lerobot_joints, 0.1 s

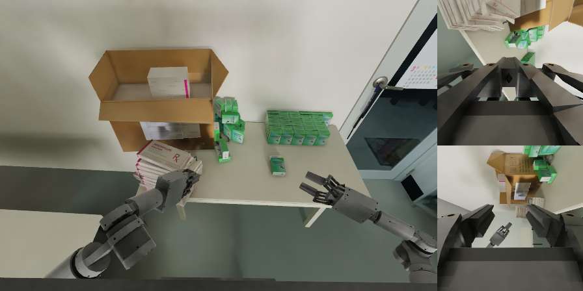R joints 84 -95 -46 -75 100 85 -19, 499 -302 310, 57 82 -1, 0 -1 -100, 55. L joints 82 109 -45 -110 32 78 -121, 508 83 312, 69 -34 -64, 58 -29 76, 0. Torso joints 42. Base. Camera 105 -1 932, 67 0 -75, 1 -100 0
{"right_j1.pos": 84.0, "right_j2.pos": -94.6, "right_j3.pos": -45.5, "right_j4.pos": -74.7, "right_j5.pos": 100.3, "right_j6.pos": 85.2, "right_j7.pos": -18.8, "right_grip.pos": 75, "left_j1.pos": 82.4, "left_j2.pos": 109.1, "left_j3.pos": -45.2, "left_j4.pos": -109.9, "left_j5.pos": 32.2, "left_j6.pos": 78.5, "left_j7.pos": -120.7, "left_grip.pos": 0, "t1.pos": 41.7, "forward.pos": 0.0, "left.pos": 0.0, "turn_left.pos": 0.0}

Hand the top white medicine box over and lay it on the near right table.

{"right_j1.pos": 84.0, "right_j2.pos": -94.6, "right_j3.pos": -45.5, "right_j4.pos": -74.7, "right_j5.pos": 100.3, "right_j6.pos": 85.2, "right_j7.pos": -18.8, "right_grip.pos": 74, "left_j1.pos": 82.4, "left_j2.pos": 109.1, "left_j3.pos": -45.2, "left_j4.pos": -109.9, "left_j5.pos": 32.2, "left_j6.pos": 78.4, "left_j7.pos": -120.7, "left_grip.pos": 0, "t1.pos": 41.7, "forward.pos": 8.8, "left.pos": 4.1, "turn_left.pos": 0.0}
